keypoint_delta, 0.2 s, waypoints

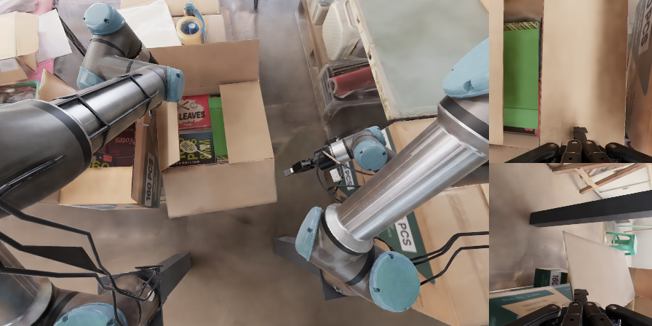R 225 843 191, -79 57 -25, -54 -82 -16, 0. L -207 747 445, 22 98 3, -96 22 -15, 0. Camera 1156, 8 96 26, 100 -8 0

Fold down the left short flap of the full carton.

R504521498498499499494490498 L520516502491501500491502500
